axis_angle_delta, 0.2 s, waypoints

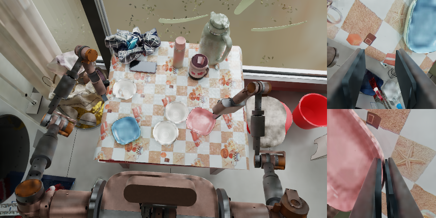R 483 -262 94, -14 36 -92, 31 -87 -39, 3. L 535 329 136, -31 -21 -93, -76 -52 38, 28. Camera 6 -1 1299, 38 1 -92, 6 -100 1

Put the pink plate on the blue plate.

right position: -0.7 3.2 3.8; rotation: 0.14 -0.16 -0.98 3.1; gripper: 0.0
left position: 1.0 0.5 0.6; rotation: -0.38 0.56 0.73 0.2; gripper: 2.8
